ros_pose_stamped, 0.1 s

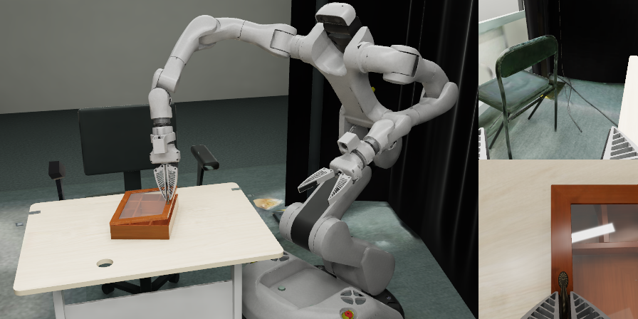R 550 -250 102, 15 30 -94, 75 -66 -9, 6. L 354 242 216, 93 -2 -37, -4 -100 -3, 108. Base. Camera 1452 1184 847, -61 -71 -34, -76 65 0
right_pose: {position: {x: 0.5503, y: -0.2497, z: 0.1015}, orientation: {x: -0.902, y: -0.398, z: -0.130, w: 0.109}}
right_gripper: {position: 0.0062}
left_pose: {position: {x: 0.3535, y: 0.2419, z: 0.2163}, orientation: {x: -0.827, y: 0.022, z: -0.562, w: 0.001}}
left_gripper: {position: 0.1079}
base: {forward: 0.0000, left: 0.0000, turn_left: 0.000}

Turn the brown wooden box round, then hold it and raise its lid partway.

right_pose: {position: {x: 0.5610, y: -0.2321, z: 0.1032}, orientation: {x: -0.924, y: -0.343, z: -0.138, w: 0.100}}
right_gripper: {position: 0.0000}
left_pose: {position: {x: 0.3663, y: 0.2192, z: 0.2030}, orientation: {x: -0.827, y: 0.039, z: -0.561, w: -0.012}}
left_gripper: {position: 0.0978}
base: {forward: -0.0002, left: 0.0000, turn_left: -0.001}
